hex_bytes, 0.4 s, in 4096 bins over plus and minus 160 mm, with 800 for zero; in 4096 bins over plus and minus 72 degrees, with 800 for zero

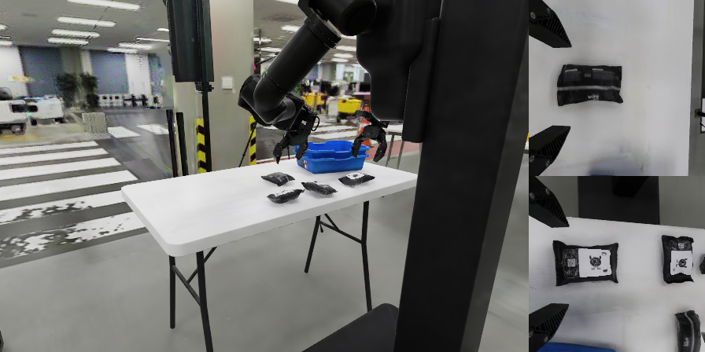R 422 319 1337, -33 92 -21, -55 0 83, 103. L 89 312 1295, -24 89 38, 82 -2 57, 103. Camera 403, 0 27 96, 100 0 0

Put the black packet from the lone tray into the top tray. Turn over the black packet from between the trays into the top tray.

8188068138007FA7EF0007F27F28078048017FA00D
